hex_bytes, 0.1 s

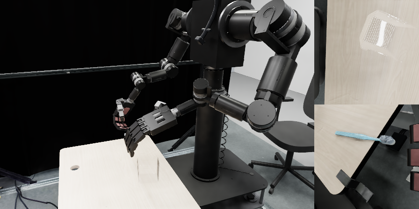R -248 723 1583, -62 33 -71, 21 94 25, 64, tips -29 90 163, -20 156 182, -26 180 159, -23 199 131. L -33 560 1102, -69 26 68, 34 -71 61, 117, tips -34 -91 164, 54 -217 211, 49 -244 186, 47 -262 154. Camera 804, 0 34 94, 100 0 0

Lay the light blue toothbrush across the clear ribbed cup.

80C83582080E83A80C89A8108087F97BB78D79A7B978579B7B277B79B7F97F47DC7E67B982709E800800800800800800800800800800800800
